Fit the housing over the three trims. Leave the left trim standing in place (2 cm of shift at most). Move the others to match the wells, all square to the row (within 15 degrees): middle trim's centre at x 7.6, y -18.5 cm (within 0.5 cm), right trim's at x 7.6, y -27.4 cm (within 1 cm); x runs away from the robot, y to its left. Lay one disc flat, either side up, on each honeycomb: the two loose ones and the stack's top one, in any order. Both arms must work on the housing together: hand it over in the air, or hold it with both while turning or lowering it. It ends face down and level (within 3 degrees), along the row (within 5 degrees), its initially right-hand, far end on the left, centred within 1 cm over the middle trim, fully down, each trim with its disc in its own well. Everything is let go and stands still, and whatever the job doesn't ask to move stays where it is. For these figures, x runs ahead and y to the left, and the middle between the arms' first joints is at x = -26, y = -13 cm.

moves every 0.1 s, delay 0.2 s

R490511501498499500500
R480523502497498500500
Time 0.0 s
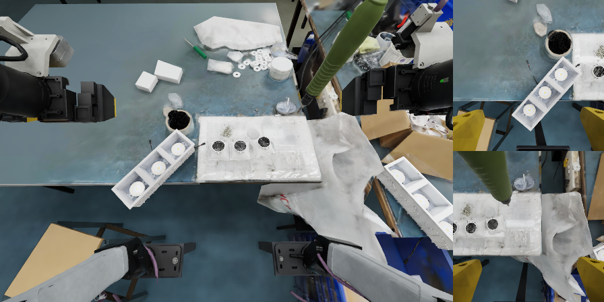C564 R568564304498586551600500503094 L430566303498589546600501502094

R479525501497498500500
R478524501498499499468
R478520503501500499468
R474524503501500499483
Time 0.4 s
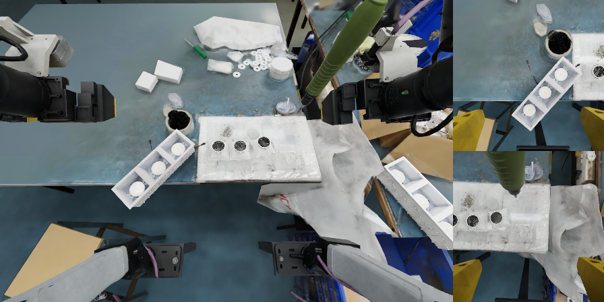C564 R562572304496589544600501507087 L430566303498589546600501502094

R482516503
R483517504501502499500
R481519505501502499500
R475527504499500499500
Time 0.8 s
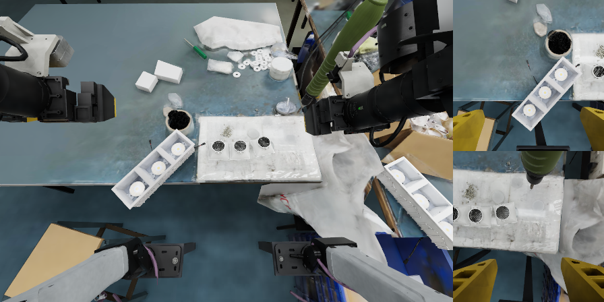C564 R554580304495591541600501510063 L430566303498589546600501502094

R482519503
R484520507499501500500
R482524510498501500500
R476534510495499499500
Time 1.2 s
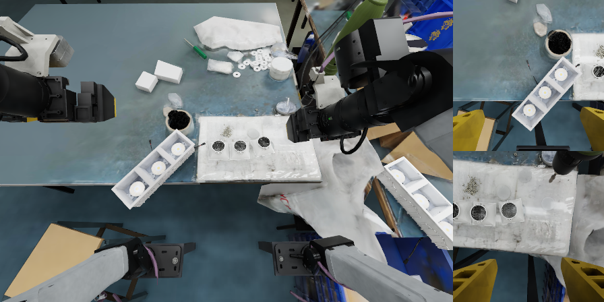C564 R547588304495592539599500512063 L430566303498589546600501502094

R482527507496499499500
R485526512496499499500
R486526516495498499500
R483534520492496499500
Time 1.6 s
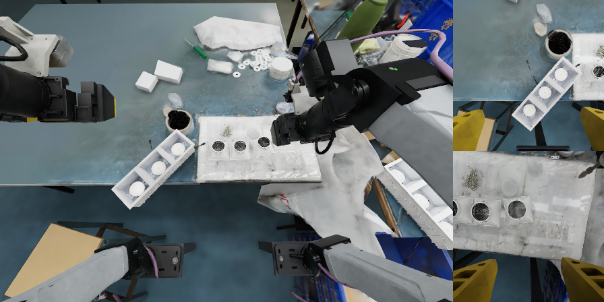C564 R541597306495594533599500514063 L430566303498589546600501502094

R486527514493497499500
R488523517493496500500
R488520521493495500500
R487524526492494500500
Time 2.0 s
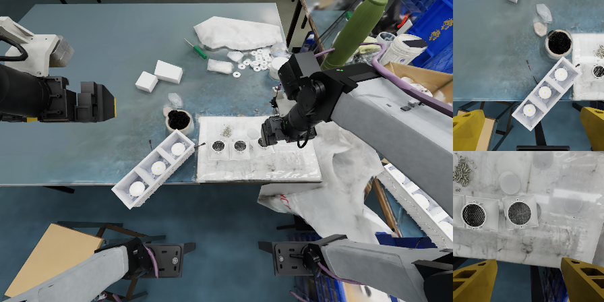C564 R537608311497597523599499516063 L430566303498589546600501502094

R489520520493494501500
R491518513495495501500
R493513508498496502500
R493513508499496502500
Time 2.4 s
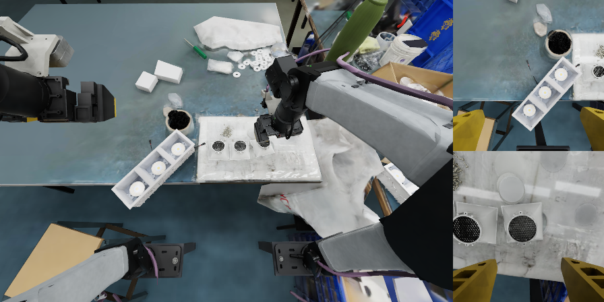C564 R535617317498599515598499520063 L430566303498589546600501502094

R495514507498497501500
R496513504497497501500
R497512501498498501500
R497510500
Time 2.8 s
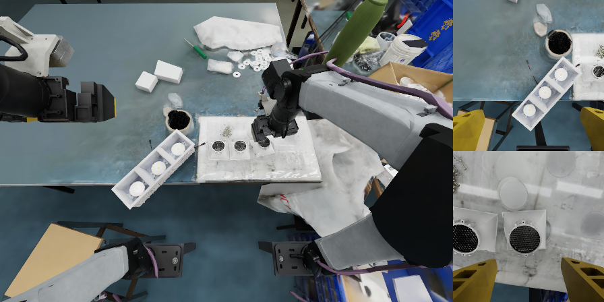C564 R534621320497599514598499522063 L430566303498589546600501502094

R497510499
R498510496497498501500
R499512495497499501500
R499513495497499501500
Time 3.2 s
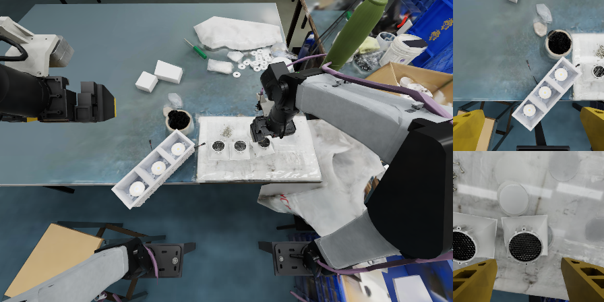C564 R533623321497599515597500522063 L430566303498589546600501502094

R499513494497499500500
R499510495496498500500
R499507495497499500500
R500506495497499500500
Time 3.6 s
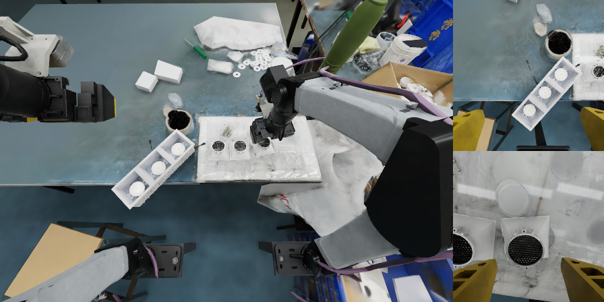C564 R533625321497599515597500523063 L430566303498589546600501502094

R500505495497499500500
R500505494497499500500
R500505494497499500500
R500505494497499500500
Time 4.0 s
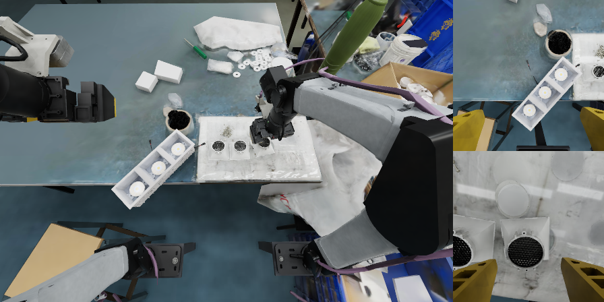C564 R533625321497599515597500523063 L430566303498589546600501502094

R500505494496499500500
R500505494496499500500
R500505494496499500500
R500505494496499500500
R500505494496499500500
R500504494497499500500
R500502495
R500501496
R500501496
R500501496
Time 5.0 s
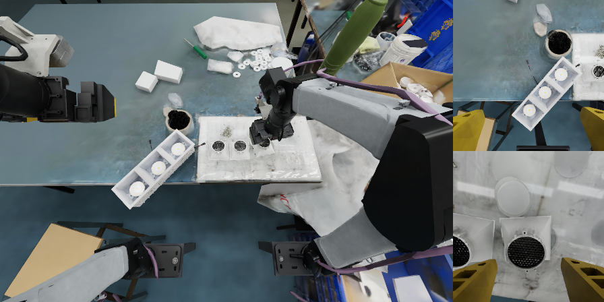C564 R533626321497599514597500523063 L430566303498589546600501502094

R500501496
R500501496
R500500497
R500500498
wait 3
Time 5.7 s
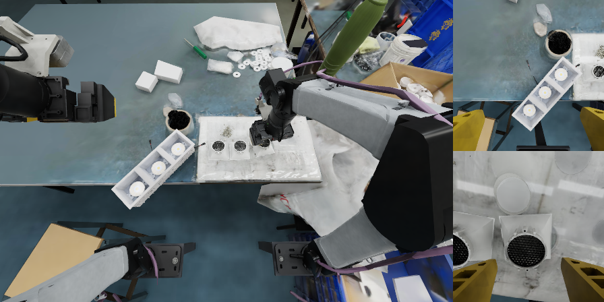C564 R533627320497599513597500523063 L430566303498589546600501502094

R498504500
R497508500500499500500
R496511501
R495512503500498501500
R494510504
R495510504
R496510504
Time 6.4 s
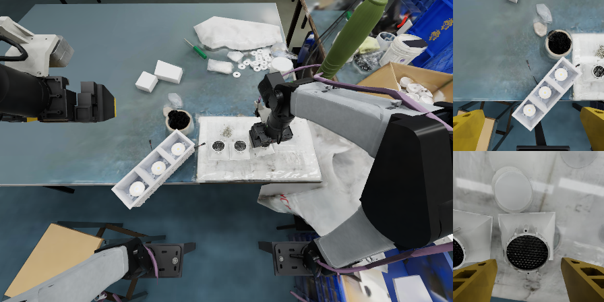C564 R533629319497599511597501524063 L430566303498589546600501502094

R496510504
R497508504
R497505505
R497502504
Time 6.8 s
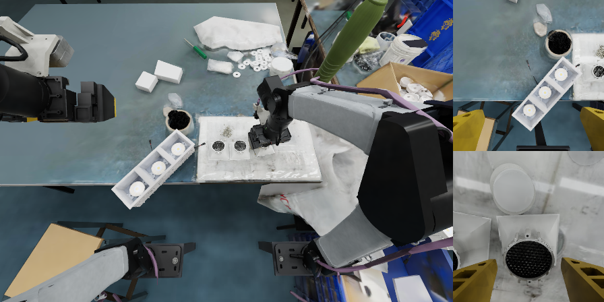C564 R533632319496599511597501524063 L430566303498589546600501502094

R497502504
R497502503
R497502503
R497502503
R497502503
R497502503
R498502503
R499501502
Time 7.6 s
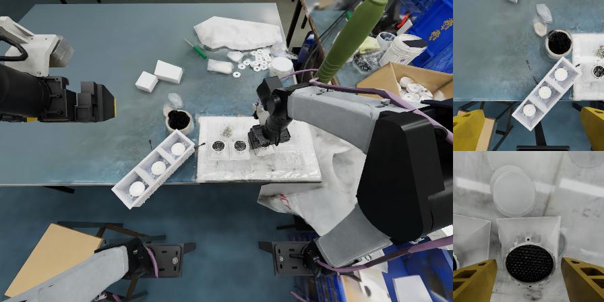C564 R532632320496599511597501525063 L430566303498589546600501502094

hold
hold
hold
R500499501501500500478
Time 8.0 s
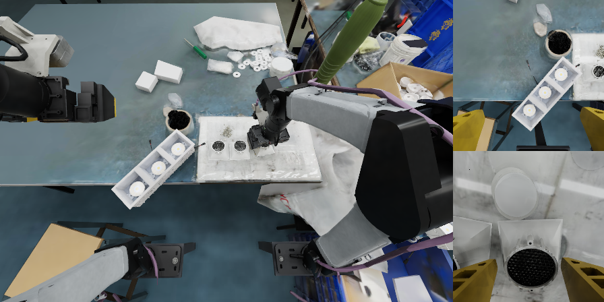C564 R532633320496599512597501525063 L430566303498589546600501502094

R500499501501500500478
R500500500501500500489
R500500500501500500490
R500500500500500500490
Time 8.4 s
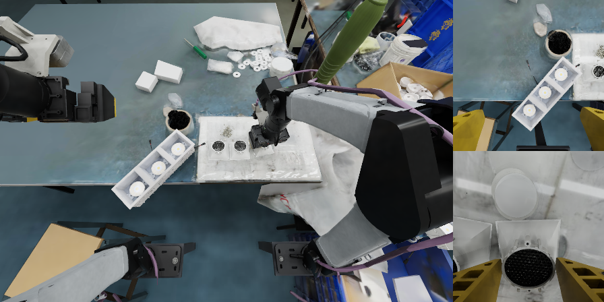C564 R532633320496599512597501525052 L430566303498589546600501502094

R500499500500500500490
R500491500
R500482500
R505480498501507500490
R510478497501514500490
R514480495502520500490
R516481494503522500490
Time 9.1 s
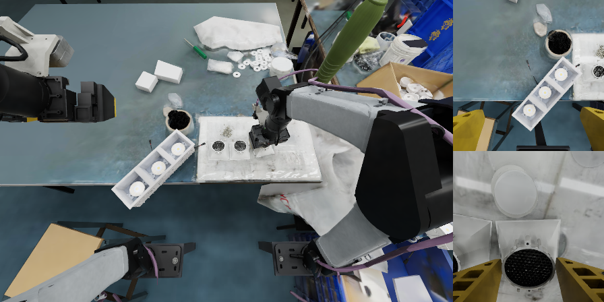C564 R532632319496599510598501522052 L430566303498589546600501502094

R514483494504519500490
R513491495503515499490
R511495498502511499490
R509498499502508498490
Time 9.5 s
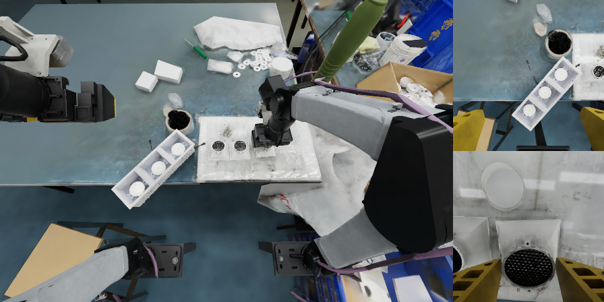C564 R534630317496599511600503509052 L430566303498589546600501502094

R508497501503506498490
R508498503503505498490
R507499504504504499490
R506498505504504499490
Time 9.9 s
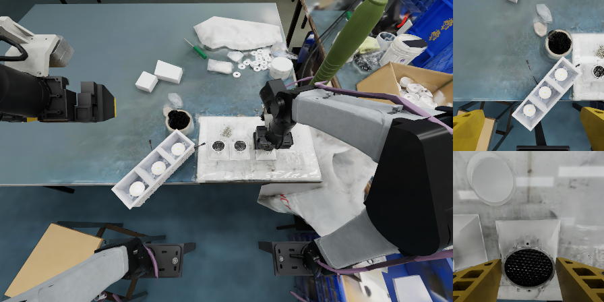C564 R534632315498599510600502503052 L430566303498589546600501502094

R507497504503504499490
R507495504503504499490
R507495504503503499490
R507495503502503498490
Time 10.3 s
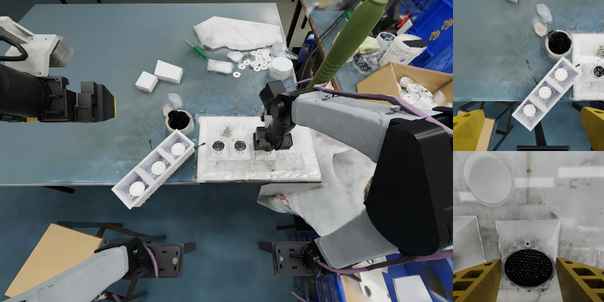C564 R534633316497599511600502503052 L430566303498589546600501502094

R506494503502503498490
R506494503502503498490
R507494503502503498490
R506494503502503498490
R506494503502503498490
R507494503502503498490
R506494503502503498490
R506494503502503498490
R506494503502503498490
R506494503502503498490
R506494503502503499490
R506495502502502499490
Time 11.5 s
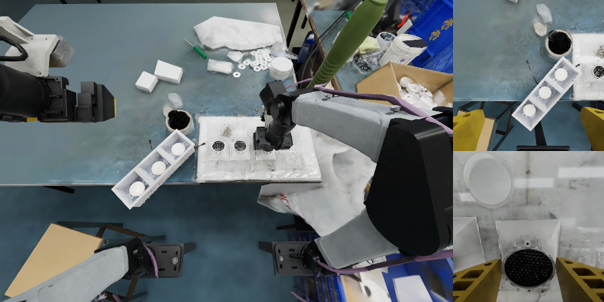C564 R535633316498599511600502502052 L430566303498589546600501502094

R505495502
R504495502
R503495502
R503495502
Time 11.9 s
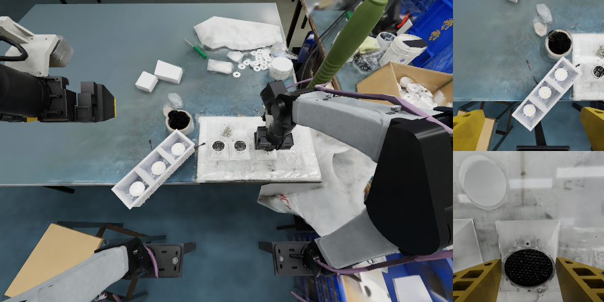C564 R535633316498599511600501501052 L430566303498589546600501502094

R503495502
R503495502
R502495501
R501495501
R500495501
R500496500
R500497500
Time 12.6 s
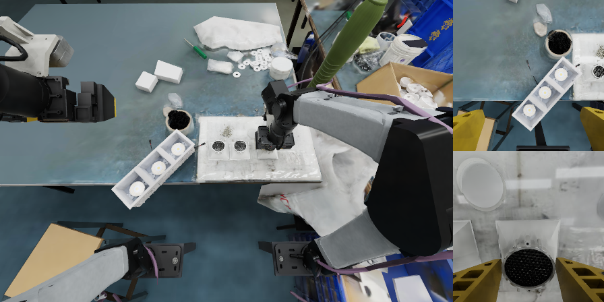C564 R536632316499599512600501500052 L430566303498589546600501502094

R500497500
R500498500
R500500500
R500500500501501500514
R500500500501501500511
R500500500501500500507
hold
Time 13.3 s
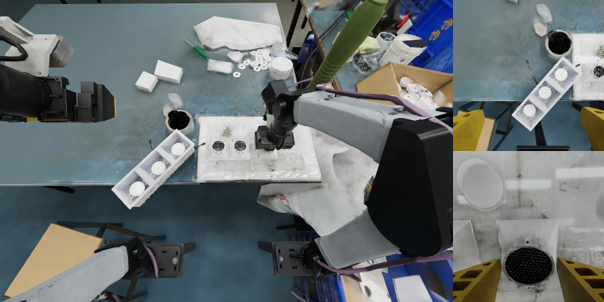C564 R536632316499599512600501500059 L430566303498589546600501502094

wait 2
R500482499
R500464499
R506463487499504501492
R512468475498508503492
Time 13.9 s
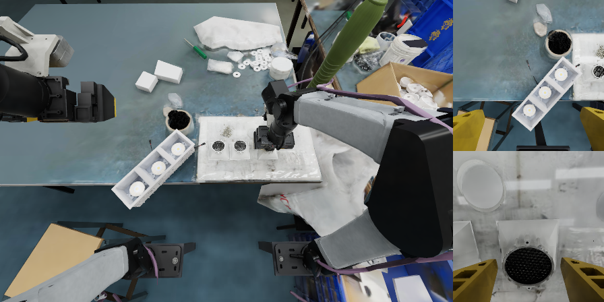C564 R536631316499599512600501500062 L430566303498589546600501502094

R516481464495511503495
R519496454491513504500
R518504452490515505500
R516507455490515506500
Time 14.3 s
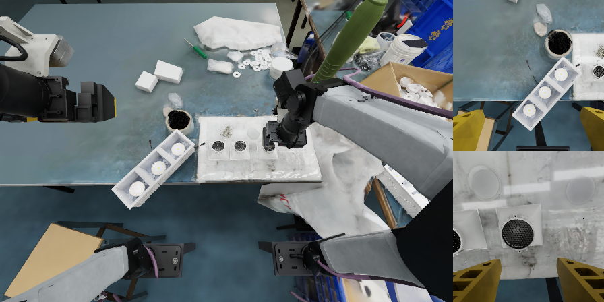C564 R541621311499599515600502493054 L430566303498589546600501502094

R515505463491518507500
R514504470490520509500
R513506479489522510500
R511506484489523510500
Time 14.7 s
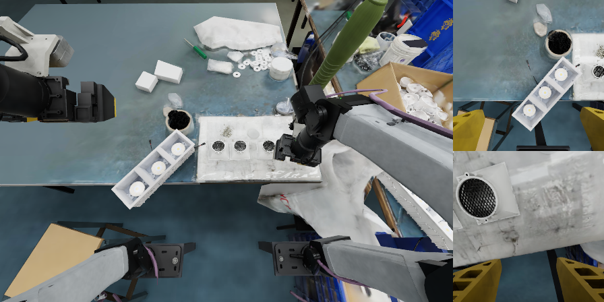C564 R548622299497600508597505476054 L430566303498589546600501502094

R507506490489523510500
R505508494488524511500
R505509496486524511500
R505508500487524511500
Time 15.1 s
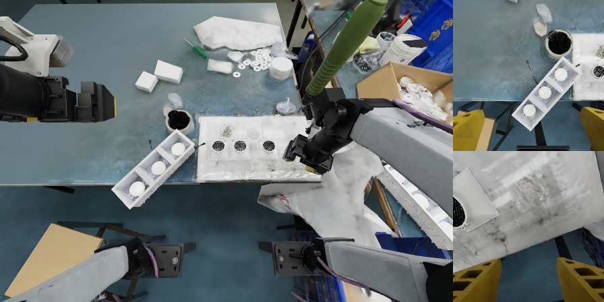C564 R553623296491599504588510453054 L430566303498589546600501502094

R505504503488524511500
R504502505489524511500
R505502504489525511500
R504503503488525511500
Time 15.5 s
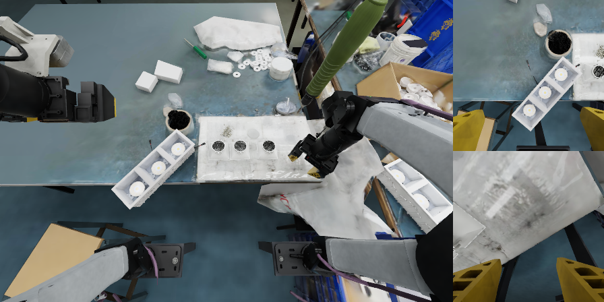C564 R557625296483598497572511432054 L430566303498589546600501502094

R504503503488525512500
R504503504488525512500
R504503506488525512500
R503503508488525512500
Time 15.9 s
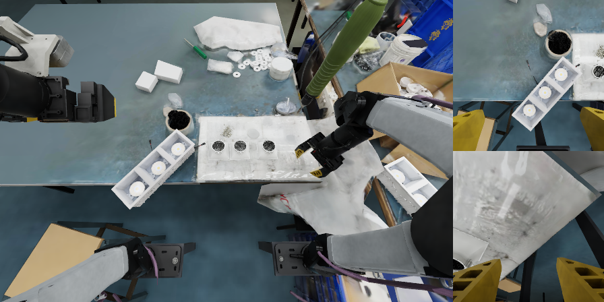C564 R561627298474596495552510415054 L430566303498589546600501502094

R498503521488523512500
R494503533489521511500
R491502530491516510500
R488502531493511508500
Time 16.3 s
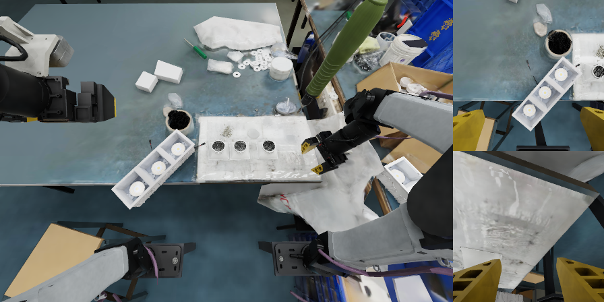C564 R564628303465594495529506405054 L430566303498589546600501502094

R484501531493507506500
R482501538494504505500
R483502528494502505500
R484504521493502505500
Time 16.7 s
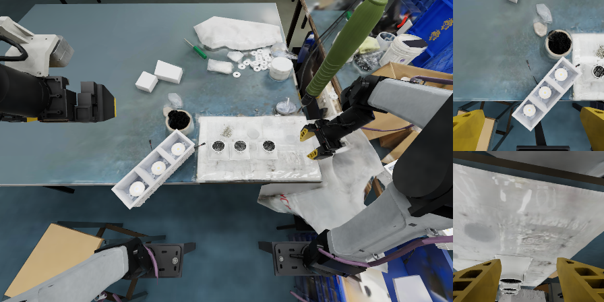C564 R564628316462592497519505402054 L430566303498589546600501502094

R486506516493502505500
R486506517493501505500
R486507515494501505500
R487507511493501505500
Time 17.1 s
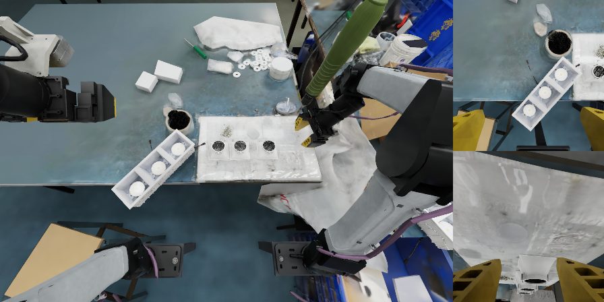C564 R562628326461592498517505402054 L430566303498589546600501502094

R488506505494501504500
R490509500494500504500
R490511496494500504500
R491514496494500504500
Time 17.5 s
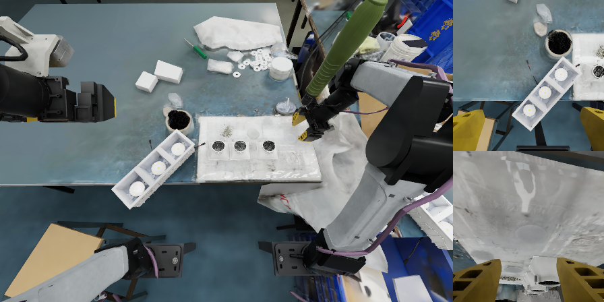C564 R560629331461592498517505402054 L430566303498589546600501502094

R491515496494500504500
R491517496494500504500
R491518496495500504500
R491518496495499504500
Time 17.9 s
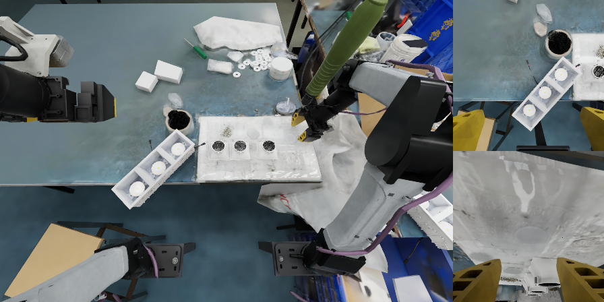C564 R560630331460592497516504401054 L430566303498589546600501502094

R491516495495499504500
R491514495495499504500
R491512494495499504500
R491511494494500504500
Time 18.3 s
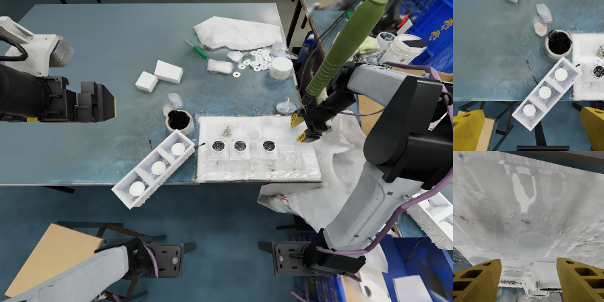C564 R560632331460592497516504401054 L430566303498589546600501502094

R491511494494500504500
R491511494494499504500
R491511494495499504500
R491511494495499504500
R491511494494500504500
R491511494494500504500
R491511494494499504500
R491511494495499504500
R491511494495499504500
R491510494495499504500
R491510494494500504500
R491510494494500504500
R491510494494499504500
R491510494494499504500
R491510494495499504500
R491510494495499504500
R491510494495500504500
R491510494494500504500
R491510494494499504500
R491510494495499504500
R491509494495499504500
R491510494495500504500
R491510494494500504500
R491510494494499504500
R491509494495499504500
R492513494495500504500
R494516495495500504500
R495519495495500504500
R495517495495500504500
